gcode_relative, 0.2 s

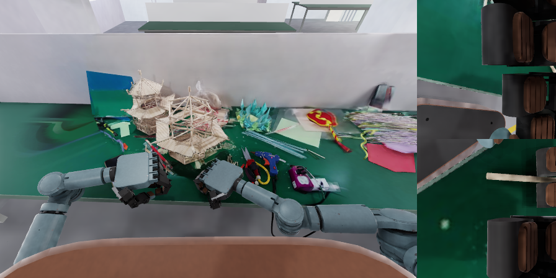R 359 -10 18, -12 -6 -99, -89 -44 14, 35, tips -73 -75 107, -77 -119 114, -55 -131 113, -14 -82 62, 5 -92 53. L 328 157 87, -3 -4 -100, 56 -83 2, 0, tips -71 87 95, -66 98 98, -38 90 79, -12 82 61, 8 91 53. Base. Camera 57 -2 597, 72 -1 -70, -1 -100 0

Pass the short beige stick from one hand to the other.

T1 G91 G1 X0.2 Y-0.1 Z-3.0 A0.0 B0.0 C0.0 S34.4
